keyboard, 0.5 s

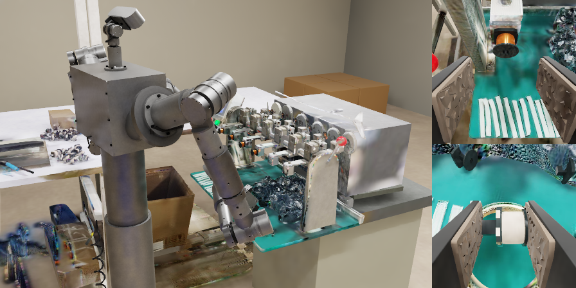R 139 790 1463, 55 71 44, 63 1 -78, 29. L -21 588 1849, 64 71 28, 41 -1 -91, 46. Camera 843, 0 34 94, 100 0 0

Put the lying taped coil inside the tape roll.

R> d2 f22 x29 L> x1
